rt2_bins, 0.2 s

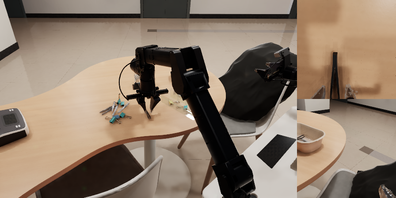R 248 -315 132, 99 -9 -13, -8 -99 6, 88. L 459 202 23, -2 1 -100, -41 -91 0, 21. Camera -119 709 565, 63 -56 -53, -66 -75 0

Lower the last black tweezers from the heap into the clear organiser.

0 128 128 128 128 128 128 0 128 127 122 128 128 129 191
